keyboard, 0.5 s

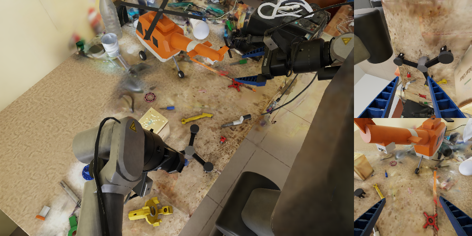R 220 559 500, -79 54 29, 34 -2 94, 101. L 6 610 203, 45 88 14, -76 30 57, 53. Camera 733, 0 88 48, 100 0 0

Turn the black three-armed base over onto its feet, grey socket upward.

L> d24 f41 w37 i1 e30 j22 x2
